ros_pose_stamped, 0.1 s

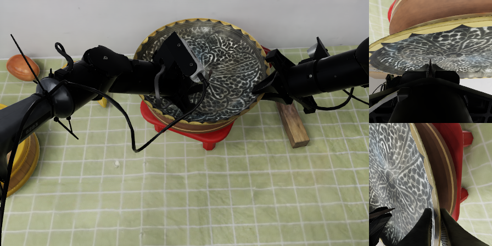R 377 -159 181, 30 64 -71, -34 -62 -70, 7. L 391 -44 190, 32 -76 -57, 92 39 -2, 5. Camera -11 -2 709, 52 -1 -86, -3 -100 -1
right_pose: {position: {x: 0.3767, y: -0.1589, z: 0.1807}, orientation: {x: -0.898, y: 0.222, z: -0.075, w: 0.372}}
right_gripper: {position: 0.0071}
left_pose: {position: {x: 0.3915, y: -0.0437, z: 0.1905}, orientation: {x: 0.484, y: 0.742, z: -0.262, w: 0.384}}
left_gripper: {position: 0.0048}

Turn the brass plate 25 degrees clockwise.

right_pose: {position: {x: 0.3577, y: -0.1497, z: 0.1789}, orientation: {x: -0.877, y: 0.297, z: -0.114, w: 0.359}}
right_gripper: {position: 0.0000}
left_pose: {position: {x: 0.3915, y: -0.0437, z: 0.1906}, orientation: {x: 0.484, y: 0.742, z: -0.262, w: 0.384}}
left_gripper: {position: 0.0000}
